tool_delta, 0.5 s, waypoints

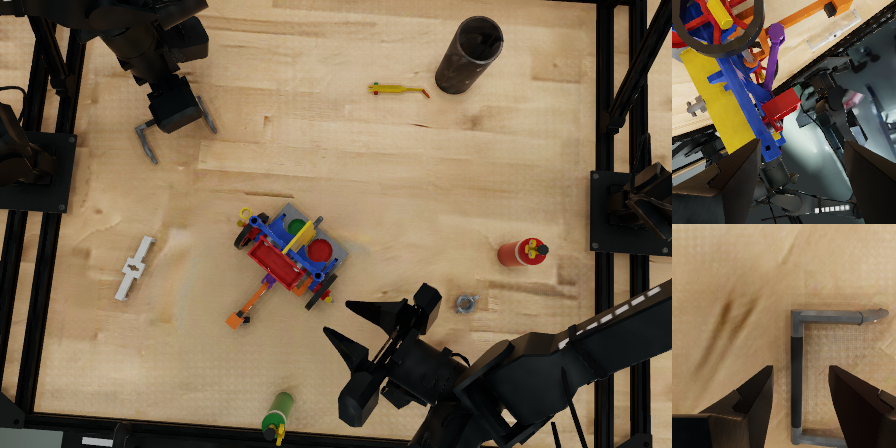R -250 700 292, 4 100 -6, 47 -7 -88, 29. L 8 603 -45, -81 37 46, -59 -49 -64, 43. Camera 756, 0 99 12, 100 0 0

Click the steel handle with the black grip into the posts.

R500500539501500500501 L500500500500500500501
